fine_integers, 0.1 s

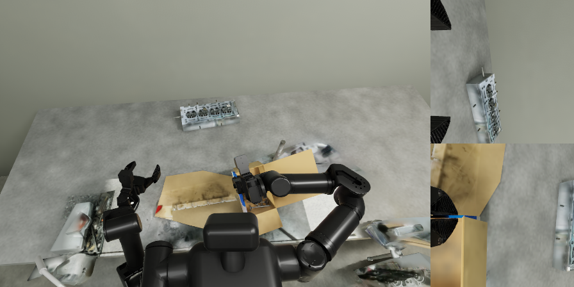R 390 -67 206, 57 15 -81, 26 -97 0, 3. L 482 345 253, 94 -22 -27, -23 -97 0, 105. Camera -95 35 1244, 55 -1 -83, -6 -100 -3
38988,-6685,20564,-28886,-3847,-9467,314,48240,34537,25311,23784,-2838,18109,10520

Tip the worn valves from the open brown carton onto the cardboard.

38374,-315,21460,-27632,-4598,-11148,0,48240,34537,25311,23784,-2838,18109,10520
